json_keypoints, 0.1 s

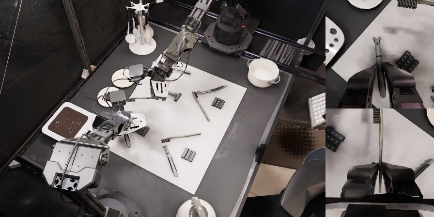R 110 11 72, 26 14 -95, 55 -84 3, 3. L 141 170 43, 24 -30 -92, -75 -66 2, 8. Camera -244 589 989, 27 -49 -83, -88 -48 0
{"right": {"points": [78.5, -6.2, 186.5, 103.9, 20.3, 71.7, 116.4, 1.3, 72.4]}, "left": {"points": [111.3, 206.9, 153.4, 130.0, 161.3, 43.2, 151.1, 179.7, 42.7]}}

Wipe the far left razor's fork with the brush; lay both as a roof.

{"right": {"points": [80.2, -7.3, 186.5, 106.6, 18.0, 71.8, 117.5, 1.2, 72.4]}, "left": {"points": [113.3, 202.5, 146.5, 134.2, 161.9, 35.1, 149.1, 175.3, 34.8]}}
